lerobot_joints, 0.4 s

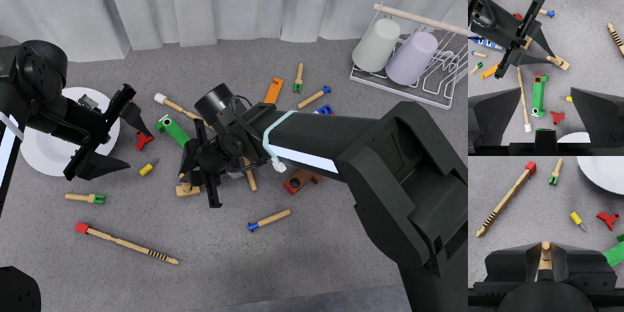R joints 25 130 82 -19 -33 126, 398 33 104, 6 63 -77, 100 -9 0, 12. L joints -6 133 124 -80 32 -35, 433 94 204, -12 -51 -85, -47 78 -40, 65. Camera 157 6 756, 36 -11 -92, -29 -96 1
{"right_j1.pos": 24.6, "right_j2.pos": 129.8, "right_j3.pos": 82.3, "right_j4.pos": -18.6, "right_j5.pos": -32.7, "right_j6.pos": 126.0, "right_grip.pos": 13, "left_j1.pos": -6.2, "left_j2.pos": 133.3, "left_j3.pos": 123.7, "left_j4.pos": -79.6, "left_j5.pos": 31.6, "left_j6.pos": -34.9, "left_grip.pos": 73}

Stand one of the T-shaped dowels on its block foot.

{"right_j1.pos": 24.4, "right_j2.pos": 131.1, "right_j3.pos": 82.3, "right_j4.pos": -17.2, "right_j5.pos": -32.8, "right_j6.pos": 125.9, "right_grip.pos": 0, "left_j1.pos": -6.2, "left_j2.pos": 133.3, "left_j3.pos": 123.7, "left_j4.pos": -79.6, "left_j5.pos": 31.6, "left_j6.pos": -34.9, "left_grip.pos": 74}
